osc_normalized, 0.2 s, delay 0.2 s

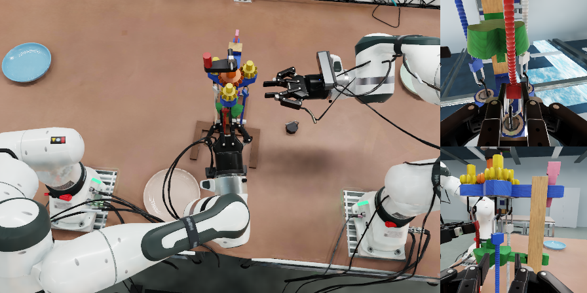R 262 -89 330, -15 99 -1, 99 15 -1, 36. L 158 30 346, 97 15 21, -16 99 4, 21. Camera -283 21 1153, 39 2 -92, 8 -100 1

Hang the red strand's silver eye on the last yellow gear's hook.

[0.000, 0.000, 0.000, 0.000, 0.000, 0.000, 0.19, -0.001, 0.002, -0.030, 0.000, 0.000, 0.000, 1.00]
